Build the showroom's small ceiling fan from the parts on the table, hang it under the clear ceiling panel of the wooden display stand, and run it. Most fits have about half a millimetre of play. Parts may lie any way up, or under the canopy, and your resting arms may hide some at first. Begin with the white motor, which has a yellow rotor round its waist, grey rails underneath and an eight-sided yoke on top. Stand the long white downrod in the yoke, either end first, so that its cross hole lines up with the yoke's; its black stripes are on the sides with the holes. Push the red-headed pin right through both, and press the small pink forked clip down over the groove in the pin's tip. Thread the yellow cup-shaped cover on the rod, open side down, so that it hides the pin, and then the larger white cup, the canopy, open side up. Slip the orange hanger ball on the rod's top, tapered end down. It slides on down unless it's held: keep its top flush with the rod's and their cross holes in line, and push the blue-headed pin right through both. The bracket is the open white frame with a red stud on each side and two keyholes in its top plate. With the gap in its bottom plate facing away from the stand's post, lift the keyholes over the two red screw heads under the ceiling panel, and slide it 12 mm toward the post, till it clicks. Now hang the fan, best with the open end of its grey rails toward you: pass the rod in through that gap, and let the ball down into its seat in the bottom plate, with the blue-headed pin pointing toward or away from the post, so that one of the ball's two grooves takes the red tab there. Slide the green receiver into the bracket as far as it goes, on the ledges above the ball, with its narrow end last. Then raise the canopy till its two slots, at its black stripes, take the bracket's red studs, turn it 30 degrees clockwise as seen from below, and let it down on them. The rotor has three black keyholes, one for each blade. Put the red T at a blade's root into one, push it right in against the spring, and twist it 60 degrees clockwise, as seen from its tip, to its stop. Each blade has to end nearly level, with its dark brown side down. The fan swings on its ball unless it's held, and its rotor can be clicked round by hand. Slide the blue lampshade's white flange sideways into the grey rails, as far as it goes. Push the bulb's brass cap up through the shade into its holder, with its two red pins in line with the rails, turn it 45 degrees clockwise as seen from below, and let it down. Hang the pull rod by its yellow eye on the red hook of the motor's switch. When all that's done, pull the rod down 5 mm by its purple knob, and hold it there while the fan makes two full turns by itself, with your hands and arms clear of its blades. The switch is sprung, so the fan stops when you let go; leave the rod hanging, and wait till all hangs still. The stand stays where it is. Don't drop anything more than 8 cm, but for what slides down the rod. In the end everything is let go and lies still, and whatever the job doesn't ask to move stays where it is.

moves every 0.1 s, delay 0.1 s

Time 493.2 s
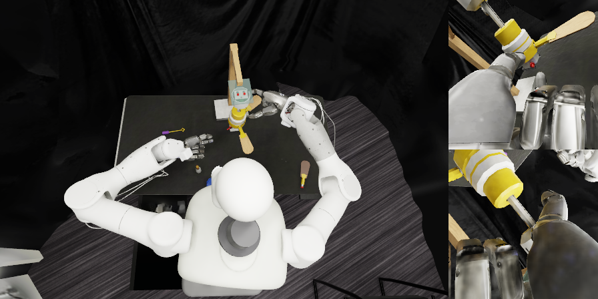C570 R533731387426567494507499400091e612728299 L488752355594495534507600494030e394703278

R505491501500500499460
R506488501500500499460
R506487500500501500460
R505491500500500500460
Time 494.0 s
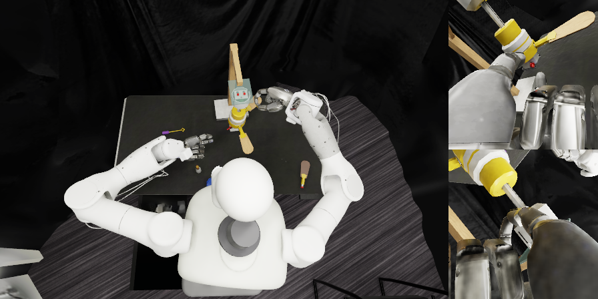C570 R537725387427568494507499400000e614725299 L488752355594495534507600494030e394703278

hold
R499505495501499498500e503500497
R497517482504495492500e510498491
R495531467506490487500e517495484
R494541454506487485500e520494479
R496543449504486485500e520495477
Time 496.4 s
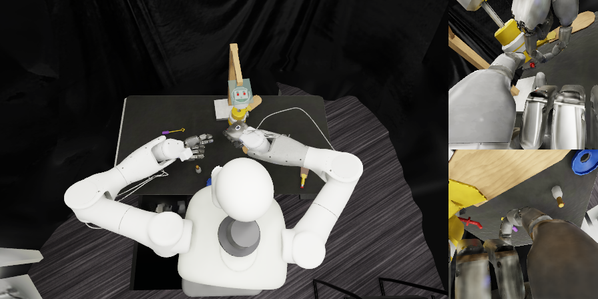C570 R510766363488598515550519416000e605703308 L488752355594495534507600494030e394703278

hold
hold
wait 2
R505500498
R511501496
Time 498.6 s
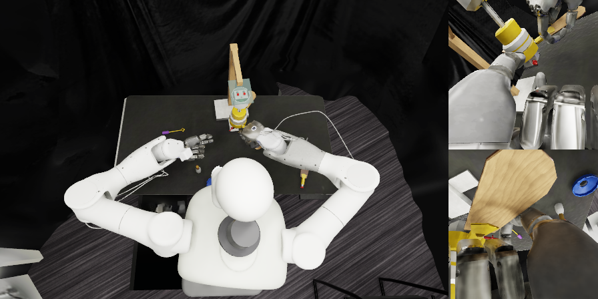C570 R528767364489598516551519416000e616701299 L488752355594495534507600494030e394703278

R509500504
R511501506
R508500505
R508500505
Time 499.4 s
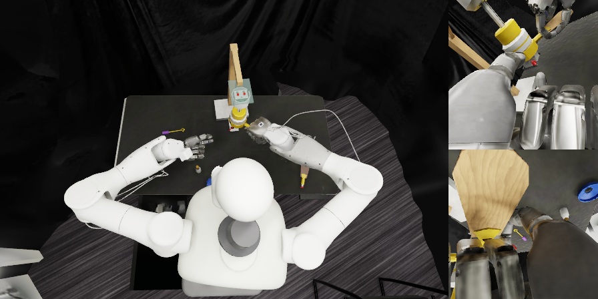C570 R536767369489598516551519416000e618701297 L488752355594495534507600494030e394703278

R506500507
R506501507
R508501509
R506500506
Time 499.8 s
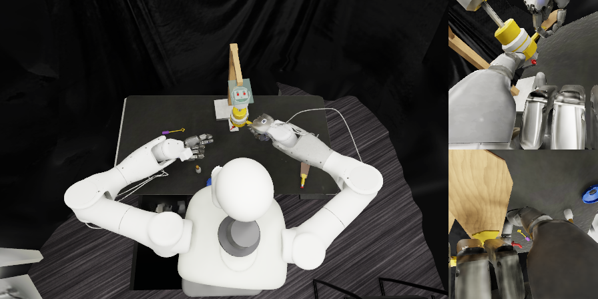C570 R539767373489598516551519416000e618701297 L488752355594495534507600494030e394703278

R504501507
R505501511
R504501508
R504500508
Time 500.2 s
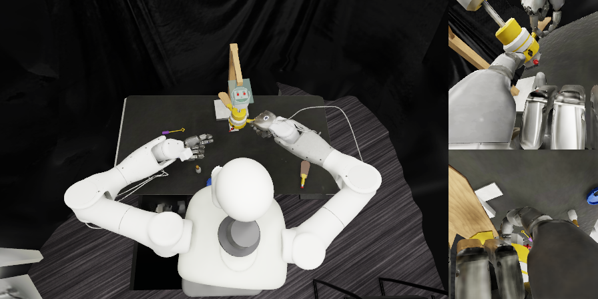C570 R541767377489598516551519416000e617701298 L488752355594495534507600494030e394703278

R505500511
R503501508
R502501508
R502501511
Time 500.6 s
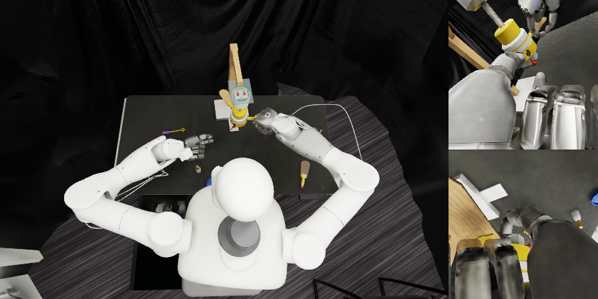C570 R543767381489598516551519416000e616701299 L488752355594495534507600494030e394703278

R501500509
R501500509
R501501512
R500501508
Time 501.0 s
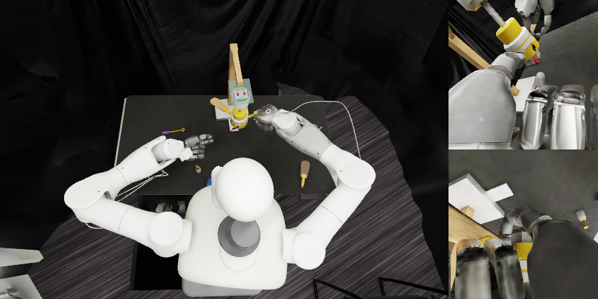C570 R544768386490598516551519416000e613702301 L488752355594495534507600494030e394703278

R499500508
R499500510
R499500509
R499500508
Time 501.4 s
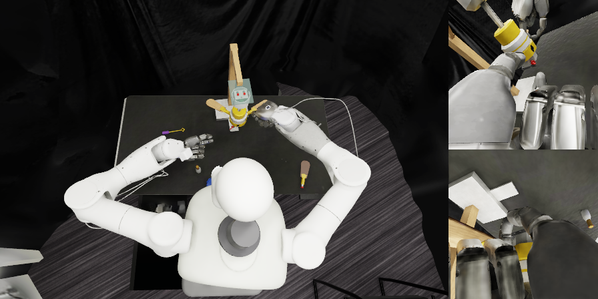C570 R544768390490598516551519416000e610702304 L488752355594495534507600494030e394703278

R498501508
R497501507
R498500506
R499500503
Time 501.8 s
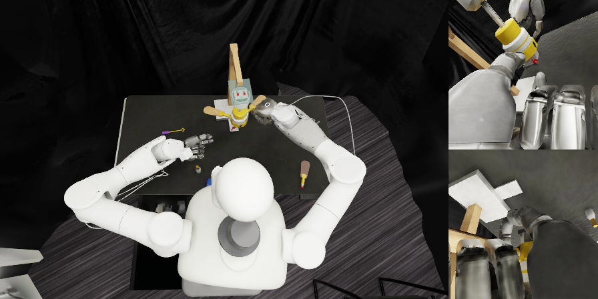C570 R543768393490598516551519416000e608703306 L488752355594495534507600494030e394703278

R498500503
R498500505
R498500504
R498501503
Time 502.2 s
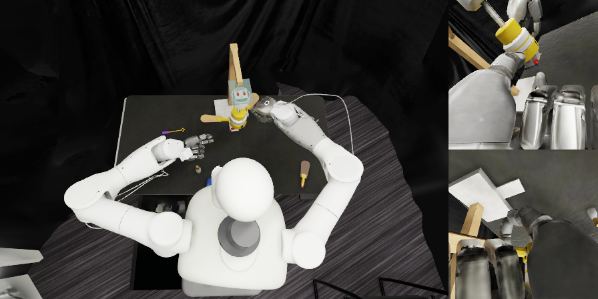C570 R543768395490598516551519416000e606703307 L488752355594495534507600494030e394703278

R498501504
R498500504
R499500500
R500500496
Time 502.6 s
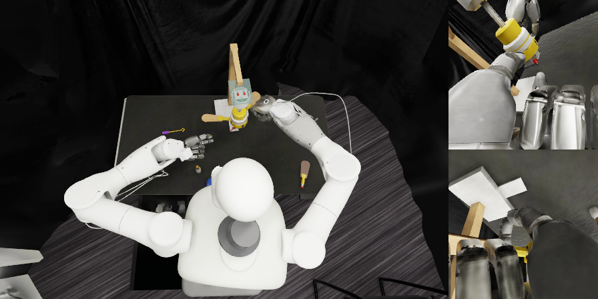C570 R542768397489598516551519416000e605703308 L488752355594495534507600494030e394703278

R501500496
R502500496
R502500496
R502500496
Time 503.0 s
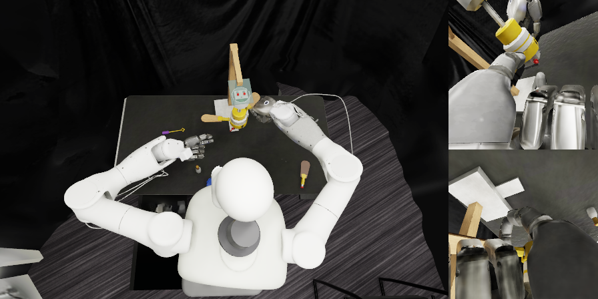C570 R542768395489598516551519416000e606703307 L488752355594495534507600494030e394703278

R501500496
R501501496
R501501498
hold
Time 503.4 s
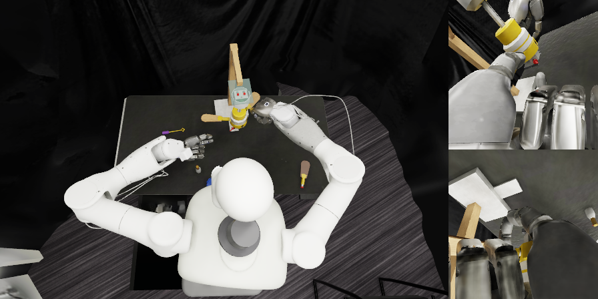C570 R543768393489598516551519416000e607703306 L488752355594495534507600494030e394703278

hold
hold
hold
hold
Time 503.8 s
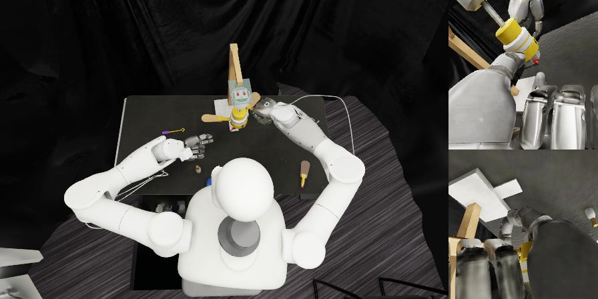C570 R543768393489598516551519416000e607703306 L488752355594495534507600494030e394703278

hold
hold
hold
hold
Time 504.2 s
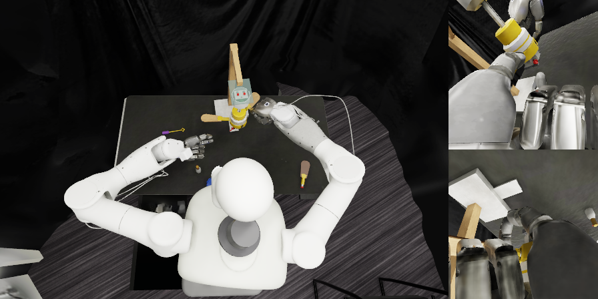C570 R543768393489598516551519416000e607703306 L488752355594495534507600494030e394703278

hold
hold
hold
hold
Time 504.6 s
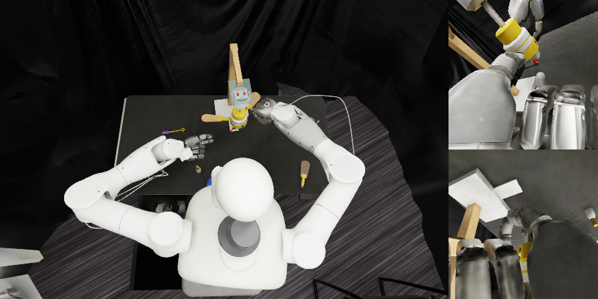C570 R543768393489598516551519416000e607703306 L488752355594495534507600494030e394703278

hold
hold
hold
hold
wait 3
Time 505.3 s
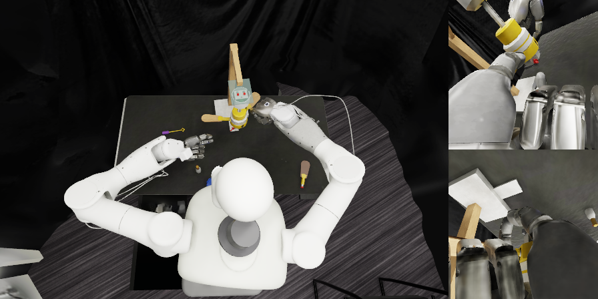C570 R543768393489598516551519416000e607703306 L488752355594495534507600494030e394703278

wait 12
R500494500
R500488500
R500486500
R500486500
R500486499
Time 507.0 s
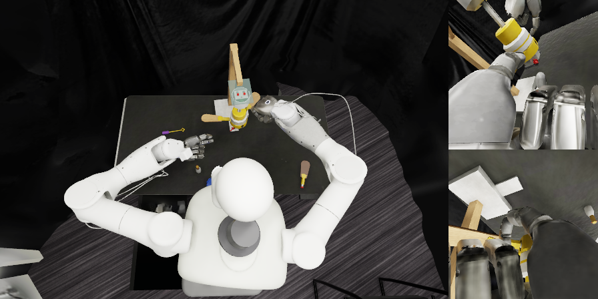C570 R543763394490598516551519416000e608701305 L488752355594495534507600494030e394703278

R500487499
R500487500
R499488500
R499488500
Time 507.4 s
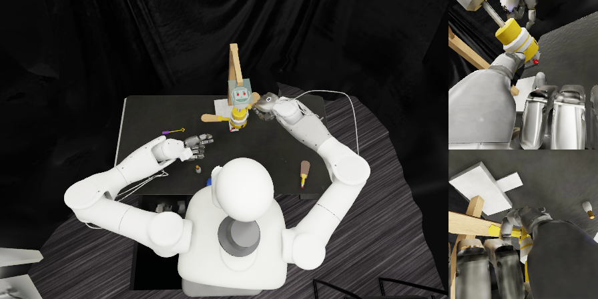C570 R543757394490598516551519416000e608698305 L488752355594495534507600494030e394703278

R500487499
R500486499
R499486500
R499487500
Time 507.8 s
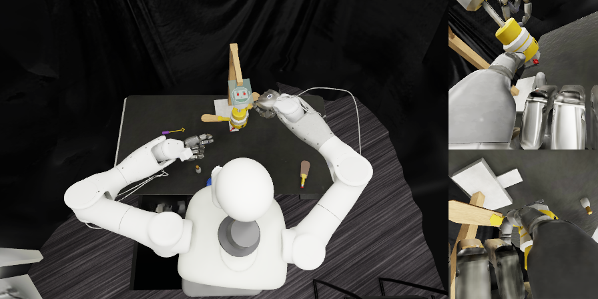C570 R543751393490598516551519416000e609696304 L488752355594495534507600494030e394703278

R500487500
R500486500
R499488500
R499489499500500500537
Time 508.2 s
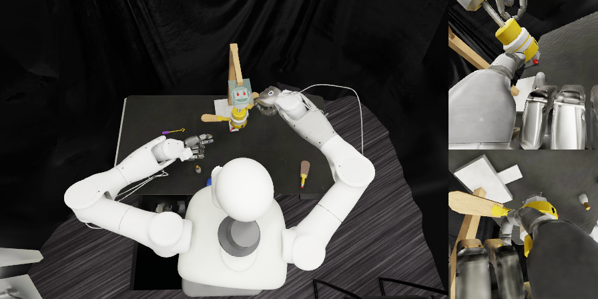C570 R543746394489598516551519416000e609694303 L488752355594495534507600494030e394703278

R499487499500500500537
R499488500500500500520
R500494500
hold
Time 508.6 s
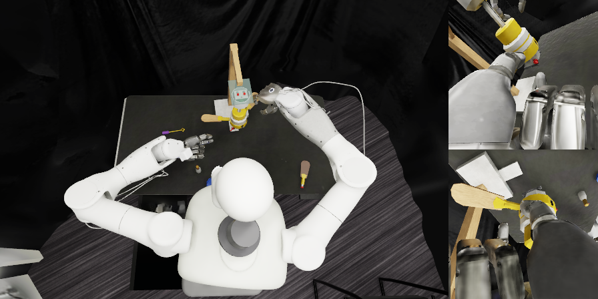C570 R543741394490598516551519416034e608692303 L488752355594495534507600494030e394703278

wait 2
Re500500500
R500500499500500501500e501500499
R500500498499501503500e502499498
R501499498498502504500e502499498
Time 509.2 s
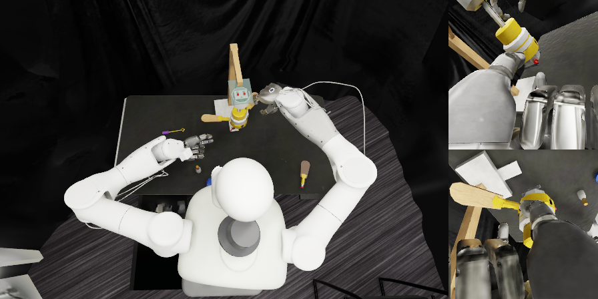C570 R543741393488598515550519416034e609691303 L488752355594495534507600494030e394703278

R501498498498503505500e503499497
R502498498497504507500e504498496
R503498497497504508500e505498495
R503497497497505509500e506498494
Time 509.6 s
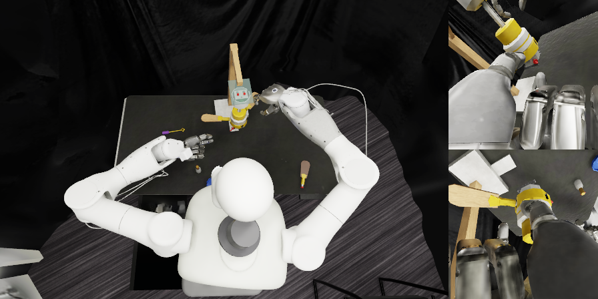C570 R544740392480597511545519413034e610691301 L488752355594495534507600494030e394703278

R504496497496506510500e506498494
R505496498496507511500e506497493
R506495498495508512500e507497493
R507494498495509513500e508498492
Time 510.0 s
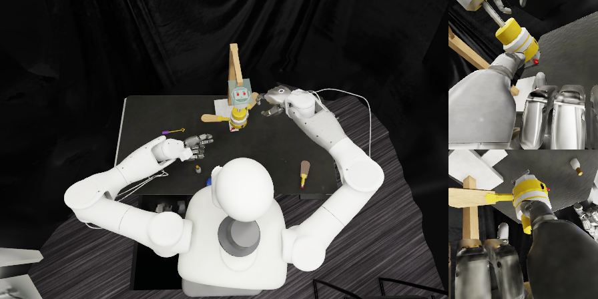C570 R546739391466594507533519407034e613690298 L488752355594495534507600494030e394703278

R509493500495510514500e508498491
R511492501494511515500e508497491
R513492501494512515500e508497490
R515492502494514516500e509498489
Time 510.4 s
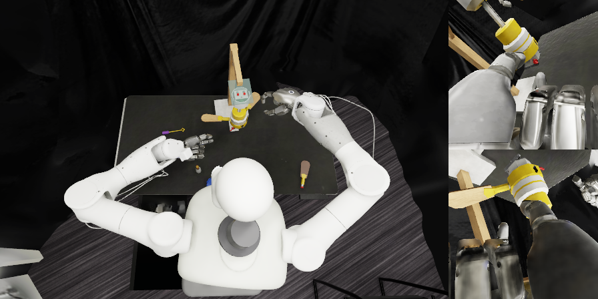C570 R550736390447585505514515402034e616688295 L488752355594495534507600494030e394703278

R518492503493515517500e509498488
R521492504493515517500e509499488
R523493505493517518500e509499488
R526494505492518518500e509499487
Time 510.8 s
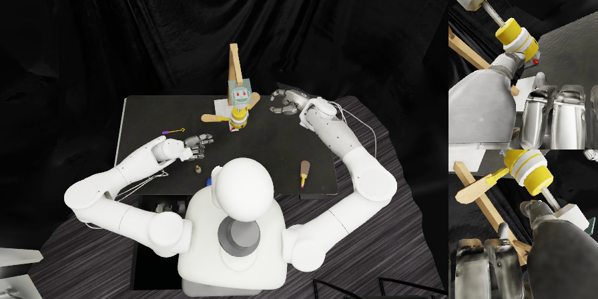C570 R558733392428569511488503401034e620688290 L488752355594495534507600494030e394703278

R530495505492518518500e509500487
R533497505492519519500e509500487
R535500504491520519500e509500487
R537503503490521519500e508501486
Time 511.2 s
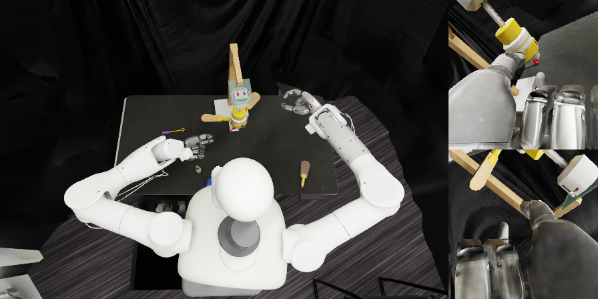C570 R571731394416548525463482409034e625688284 L488752355594495534507600494030e394703278

R539505502489521520500e508502486
R540508500489521520500e508503486
R541512497489521520500e508503486
R541515495489521521500e507503486
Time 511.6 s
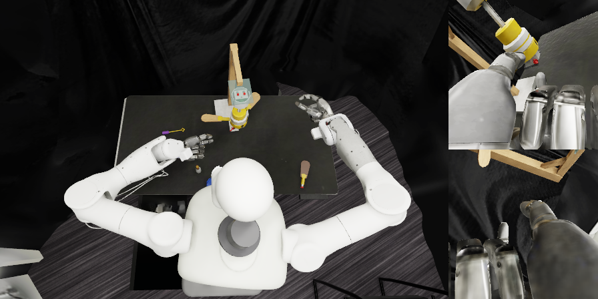C570 R588734394416528546446453430034e628688278 L488752355594495534507600494030e394703278

R540518493488521520500e507503486
R538521490487521520500e507504486
R536524487487521521500e506504486
R534527484487520521500e506505487
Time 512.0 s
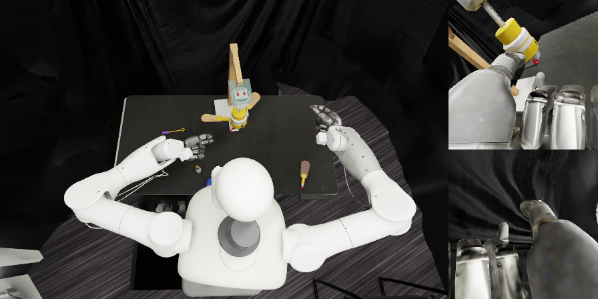C570 R604743391428515568447425460034e631690272 L488752355594495534507600494030e394703278

R530528482487519521500e506505487
R526529480487518521500e505506487
R522530478487517521500e505506488
R518531477488517520500e504506489
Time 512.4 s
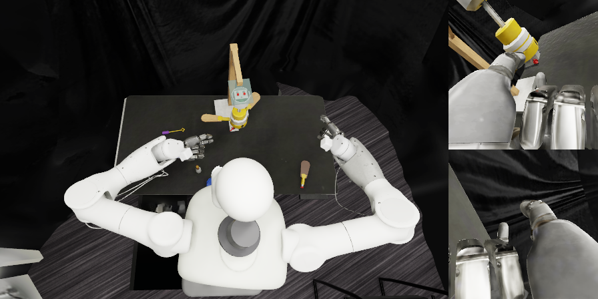C570 R617755383446510584468406491034e634692267 L488752355594495534507600494030e394703278

R514530477488516520500e504506489
R510529477488515520500e504506490
R506528477489514519500e503506490
R503526477489513519500e503506491
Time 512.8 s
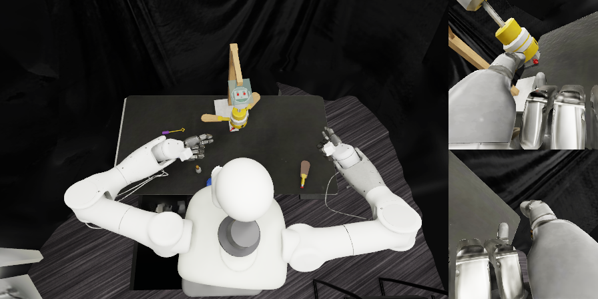C570 R622768373465513593499401514034e636695263 L488752355594495534507600494030e394703278

R500524478490511518500e503506491
R497522479491510517500e502506492
R496520481491510516500e502506493
R495518483492509515500e502505494
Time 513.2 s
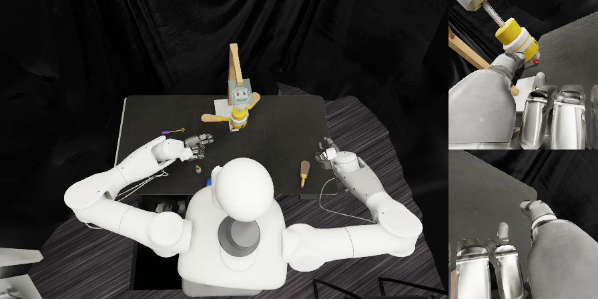C570 R622777364477520595528408526034e637697259 L488752355594495534507600494030e394703278

R493516484493508514500e501505494
R493513486493507512500e501504495
R494511488494505510500e501504496
R494509490496504508500e501503496
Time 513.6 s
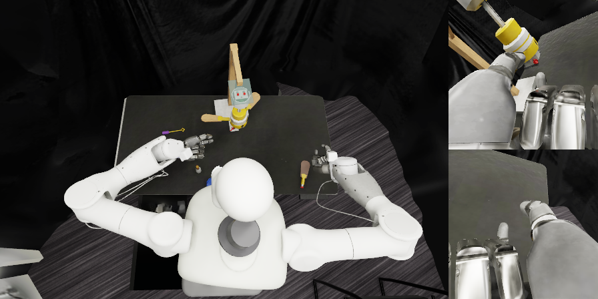C570 R620783358483527595548418531034e637699257 L488752355594495534507600494030e394703278

R494507492497504507500e501502497
R496505494497503505500e500502498
R498503496498501503500e500501499
R499501499e500501500
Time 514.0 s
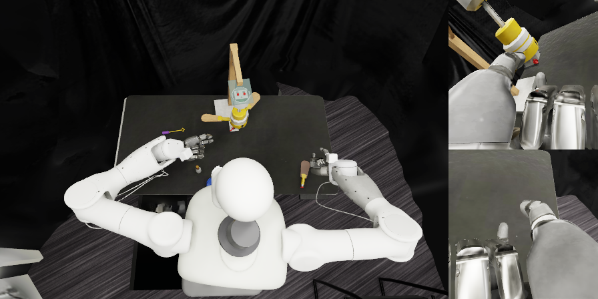C570 R618785355485530594557424532034e638700256 L488752355594495534507600494030e394703278

R499501500
R499501499
hold
R499501499
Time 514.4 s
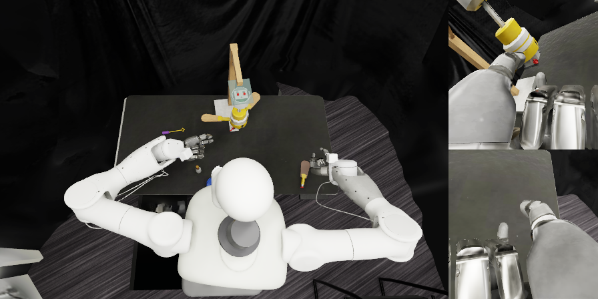C570 R618785355485530594557425532034e638700256 L488752355594495534507600494030e394703278

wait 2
R500503497499501502500e500501499
R500510490495505506500e501503497
R500519481491510512500e501505494
R499525474489514517500e501507492
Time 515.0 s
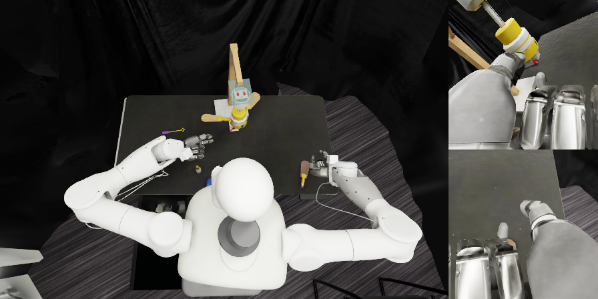C570 R618789351488534593565431533034e638701255 L488752355594495534507600494030e394703278

R495528469487516521500e501509491
R491528467485517524500e501511491
R487527467485518525500e501512491
R484524470487518525500e501512491
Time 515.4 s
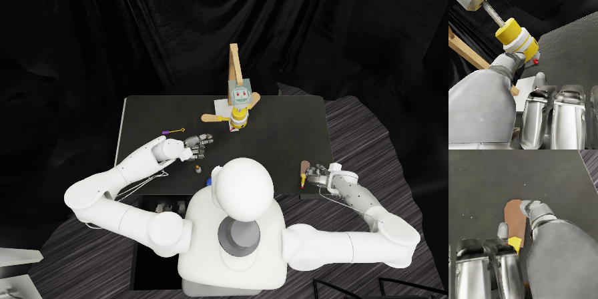C570 R616801338497552585590464525034e639705251 L488752355594495534507600494030e394703278

R484519475488516523500e500511493
R485514480490514520500e500509494
R488509485493511515500e500507495
R493505492496506508500e500504497
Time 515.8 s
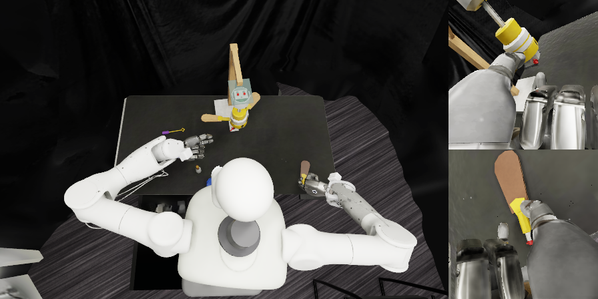C570 R610808327497566575600499506034e639709248 L488752355594495534507600494030e394703278

R498501498499502503500e500502499
hold
hold
hold
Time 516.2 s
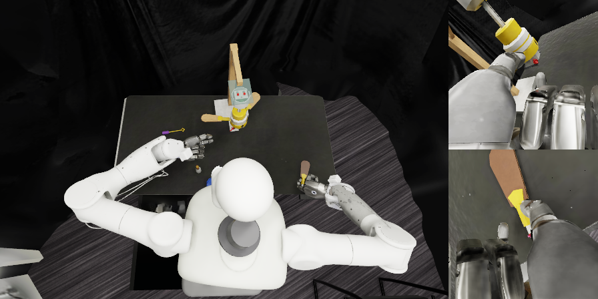C570 R609809326496567574600504502034e639711247 L488752355594495534507600494030e394703278

hold
R500507500
R500513500
R499511500
R500509500
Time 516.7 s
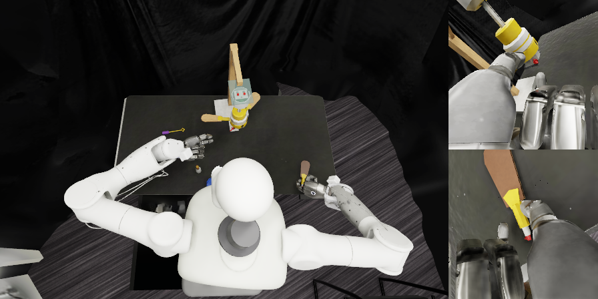C570 R608812326496567574600504502034e638715245 L488752355594495534507600494030e394703278

R501509500
R500507500500500500491
R500505500500500500491e496516489
R500504500500500499488e496516488
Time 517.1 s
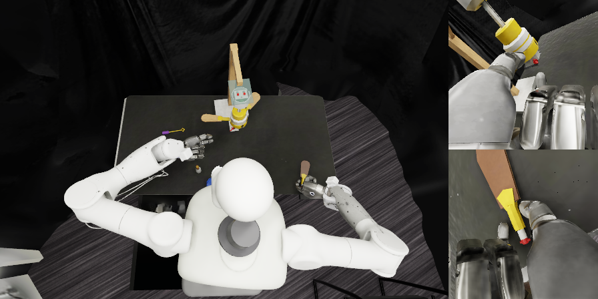C570 R609815327496567574600504502030e638721243 L488752355594495534507600494030e394703278

R499507496499500500492
R500502500500500500480
R500500500500500500483
R500500500500500500491
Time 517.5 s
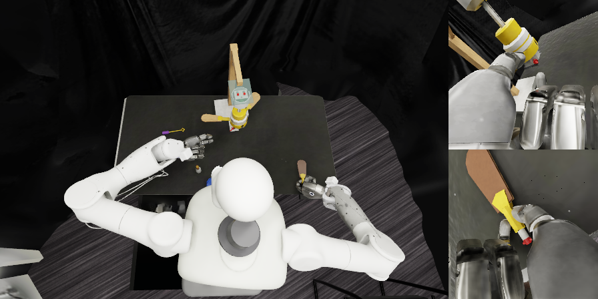C570 R609816326496567574600503502012e637725240 L488752355594495534507600494030e394703278

R500500500500500500491
R500500500500500500491
R500494500
R500488500
R501487501
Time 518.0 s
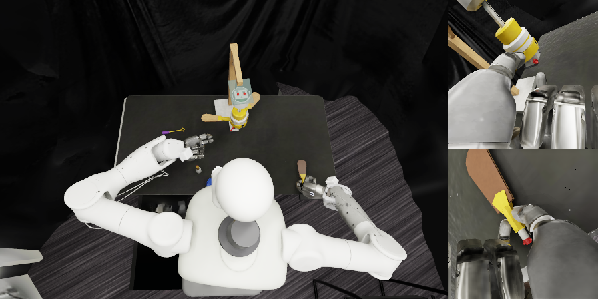C570 R608814326496567574600504502012e637721242 L488752355594495534507600494030e394703278

R501487500
R500486500e502466524
R501487500
R501493501
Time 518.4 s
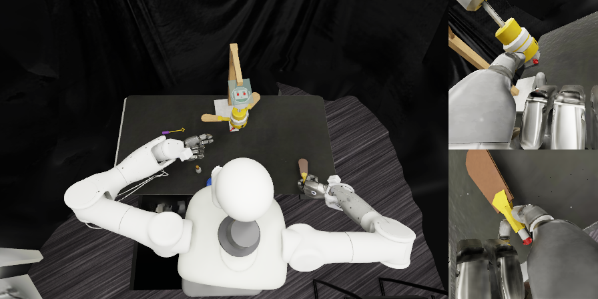C570 R609809326496568574600504502012e639708251 L488752355594495534507600494030e394703278

hold
hold
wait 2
R501500502501499498491e500499501
R504498506503496493491e500499502
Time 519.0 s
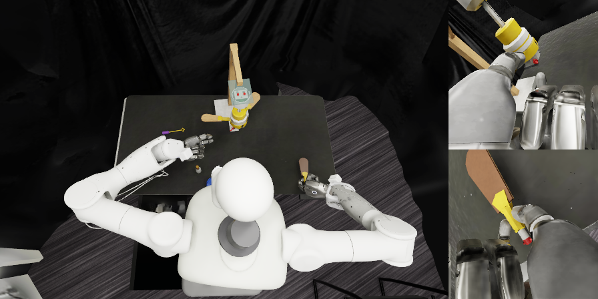C570 R609808326496567574600503503012e638705253 L488752355594495534507600494030e394703278

R509497512506491488491e500498503
R512494519510488483491e500499504
R514491523512486480491e500498504
R514486528514485478491e499497505
